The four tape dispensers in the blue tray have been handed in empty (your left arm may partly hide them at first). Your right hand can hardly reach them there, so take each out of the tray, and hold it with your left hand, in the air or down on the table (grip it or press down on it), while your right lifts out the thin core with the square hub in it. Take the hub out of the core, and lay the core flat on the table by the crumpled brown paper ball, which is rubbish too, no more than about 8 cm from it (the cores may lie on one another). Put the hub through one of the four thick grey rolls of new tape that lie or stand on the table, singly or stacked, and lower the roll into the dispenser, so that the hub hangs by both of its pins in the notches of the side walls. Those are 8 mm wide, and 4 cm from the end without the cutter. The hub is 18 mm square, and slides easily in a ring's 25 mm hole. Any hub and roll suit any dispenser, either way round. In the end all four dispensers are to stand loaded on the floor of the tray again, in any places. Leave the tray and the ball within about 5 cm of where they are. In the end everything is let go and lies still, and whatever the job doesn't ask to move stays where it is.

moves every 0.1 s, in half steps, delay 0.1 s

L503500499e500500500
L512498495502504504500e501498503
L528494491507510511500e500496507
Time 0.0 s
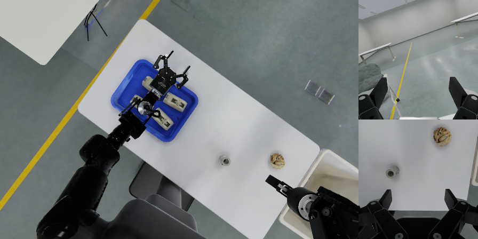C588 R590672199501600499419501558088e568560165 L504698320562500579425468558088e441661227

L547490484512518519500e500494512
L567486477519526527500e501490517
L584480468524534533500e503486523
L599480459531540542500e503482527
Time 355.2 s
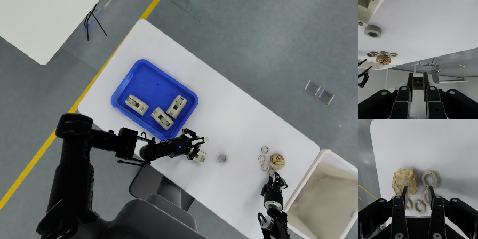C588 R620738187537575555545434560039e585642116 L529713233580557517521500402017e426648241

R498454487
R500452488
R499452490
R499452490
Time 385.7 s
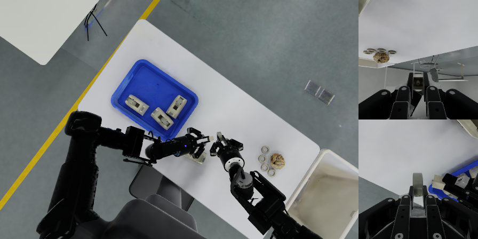C588 R546712233489585551598501520018e586618169 L534714234581556518522500402017e432647242

hold
hold
hold
hold
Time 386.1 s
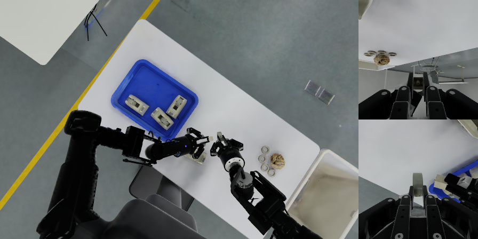C588 R546712233489585551598501520018e586618169 L534714234580558518522500402017e432647243

hold
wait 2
L519496504499500502490
L534492509499500506490
L534494509499500506490
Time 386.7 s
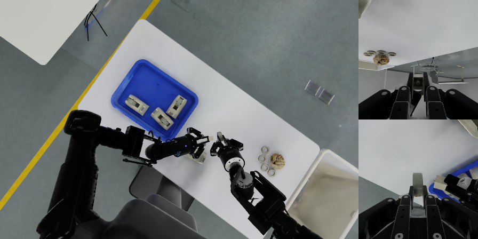C588 R546711233489585551598501520018e586618169 L534713235579558518522501402017e433647243

L535496507
L532498505
L528498503500502500490
L525496501500502496490
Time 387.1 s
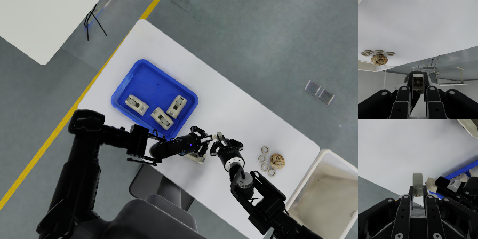C588 R546711233489585551598501520018e586618169 L538713236578560518522501402017e436647244

L521492501503502488490
L516488500503502479490
L514492499505502468490
L512498500508500458490
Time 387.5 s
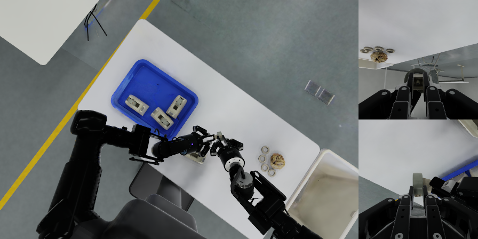C588 R546711233489585551598501520018e586618169 L540712236581556518522501402017e437648243

L513500498511500451490e490546454
R499502497 L513502498511500446490
R498502496 L513504498512500444490
R499504495 L511504497512502444490
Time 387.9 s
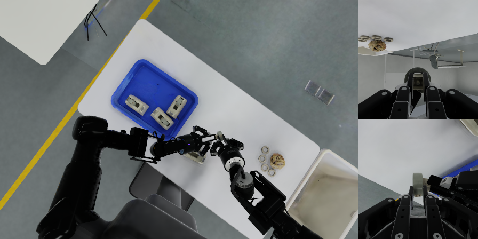C588 R546711234489585551598501520018e586618169 L542712237589541520522500402017e436652239

R499504495 L511504497508502463490
R499502497 L513504498503502483490
R499502497 L510504499501502494490
L508502498
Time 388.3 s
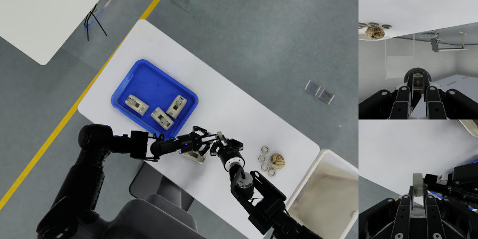C588 R546711233489585551598501520018e586618169 L543713237594526521522500402016e437656234

L505500499
L504500500
hold
hold
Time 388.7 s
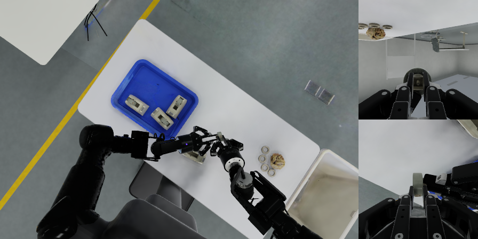C588 R546711233489585551598501520018e586618169 L543713236594526520521500402016e438657234

hold
hold
hold
hold
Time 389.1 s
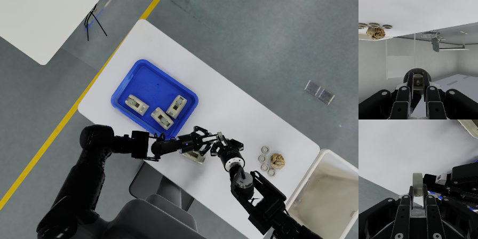C588 R546711233489585551598501520018e586618169 L544713236594526520521500402016e438657233

hold
L500498500500500500514
L500498500500500500512
L500498500500500500508
L500498493
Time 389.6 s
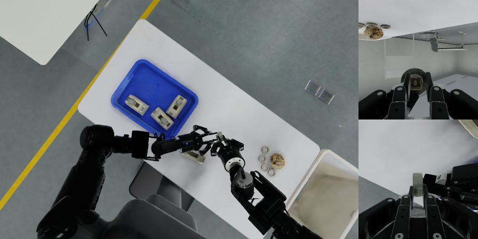C588 R546712233489586551598501520018e586618169 L543713237594526521522500403025e438657233

L500498493
L500498493
L501498494
L501500494
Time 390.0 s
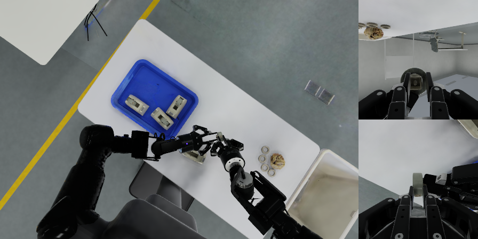C588 R546712233489586551598501520018e586618169 L543713237594526521522500402026e438657234

L501500494
L500500496
L490500494
L479500492
L476508490498500511500
L476518490495500520500
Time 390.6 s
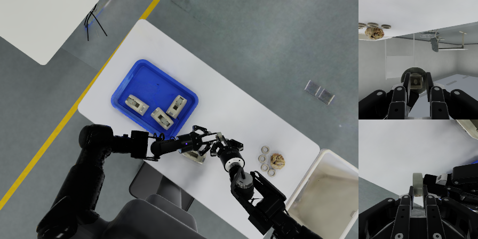C588 R546711233488586550598502520018e586618169 L543712236595525520521500402026e437656234

L477524500497498521500
R506500501 L481524505498498520500
R508500502 L484520507499498513500
R508500502 L486516508501498510500
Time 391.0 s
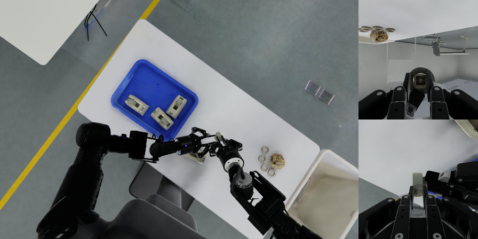C588 R545711233488585550598502520018e586618169 L542713235593531519520499402026e436655235

R508500502 L488514509500498507485
R506500501 L489514510500498507485
R506500501 L491512507500498504490
R506500501 L493512503500498504495
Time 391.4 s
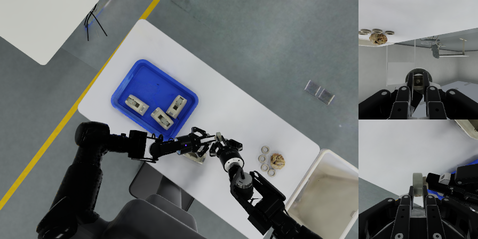C588 R545712233488586550598502520018e586618169 L541713235592533520521500402017e435655236

L493510503501498503495
L493510503501498503495
L504508505501498503505
L515506506
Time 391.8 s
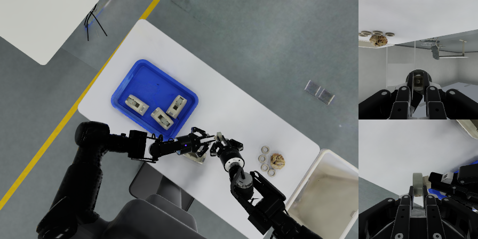C588 R546712233489585551598501520018e586618169 L541714235592534520521500402017e436655236

L525502508
R494500499e497490510 L534498509
R492500498e497490510 L533492508
R490500497 L529488506
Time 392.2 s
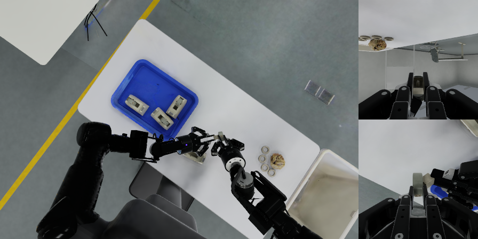C588 R548712233490585551598500519018e586618169 L541717236591537520522501402017e437655235

R488500497 L525484505500500493500
R483500497 L520484505500500493500
R483500497 L506482501500500493500
R485500498 L494480499500500493500
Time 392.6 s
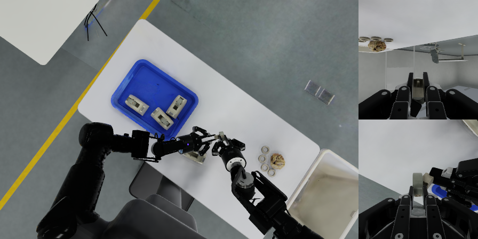C588 R548711233490585551598500519018e586617170 L542718236590537520522501402017e438655235

R489502496 L484476495500500493500
R490502497 L481478493500500493500
R492504493498496499490 L475478492500504496500
R493506491499494497490 L468480491500506500500
